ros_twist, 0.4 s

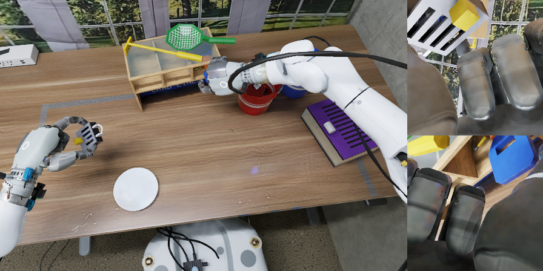R 686 -111 144, 88 7 -47, 9 -100 0, 72, tips -67 -121 234, -63 -206 236, -23 -142 136, -2 -144 133, 17 -150 125. L 511 258 171, 41 -50 -76, 91 29 30, 52, tips -84 133 221, -85 199 222, -45 148 126, -24 151 123, -4 157 116. Camera 158 3 772, 46 -6 -89, -15 -99 -1

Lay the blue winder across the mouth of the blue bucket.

right_twist: {linear: {x: 0.030, y: 0.007, z: -0.031}, angular: {x: 0.00, y: 0.00, z: 0.02}}
right_gripper: {position: 0.074}
right_thumb: {thumb_x: 0.000, thumb_y: 0.000, thumb_z: 0.000}
right_index: {index_x: 0.000, index_y: 0.000, index_z: 0.000}
right_middle: {middle_x: 0.000, middle_y: 0.000, middle_z: 0.000}
right_ring: {ring_x: 0.000, ring_y: 0.000, ring_z: 0.000}
right_little: {little_x: 0.000, little_y: 0.000, little_z: 0.000}
left_twist: {linear: {x: 0.000, y: 0.000, z: 0.000}, angular: {x: 0.00, y: 0.00, z: 0.00}}
left_gripper: {position: 0.007}
left_thumb: {thumb_x: 0.000, thumb_y: 0.000, thumb_z: 0.000}
left_index: {index_x: 0.000, index_y: 0.000, index_z: 0.000}
left_middle: {middle_x: 0.000, middle_y: 0.000, middle_z: 0.000}
left_ring: {ring_x: 0.000, ring_y: 0.000, ring_z: 0.000}
left_little: {little_x: 0.000, little_y: 0.000, little_z: 0.000}
